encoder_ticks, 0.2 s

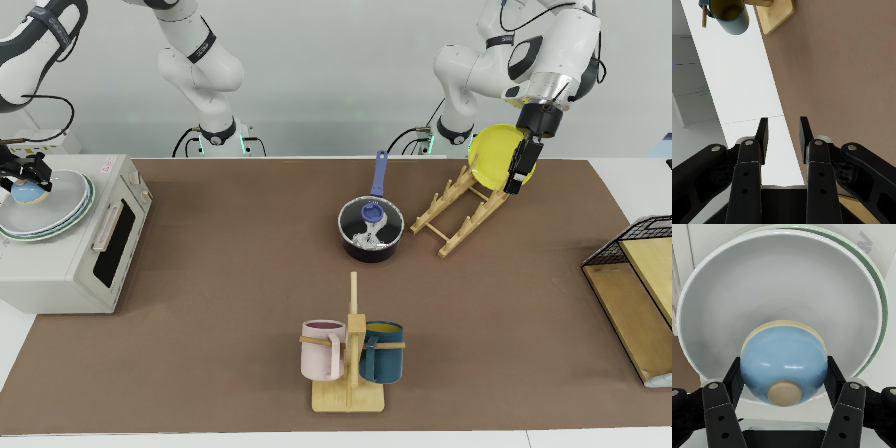R joints -15 9 -11 -90 -4 89 -29, 500 -661 279, -21 -2 -98, 9 -100 0, 64. L joints -39 -35 28 -148 -1 163 112, 540 337 312, 67 -31 -67, -61 28 -74, 30. Camera 1043 -39 889, -58 2 -81, 2 100 1
1877,2150,1927,1025,2001,3056,1713,64,1606,1651,2363,365,2032,3907,3319,30

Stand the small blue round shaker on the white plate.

1881,2143,1928,993,2001,3081,1721,24,1606,1651,2363,365,2032,3907,3319,30
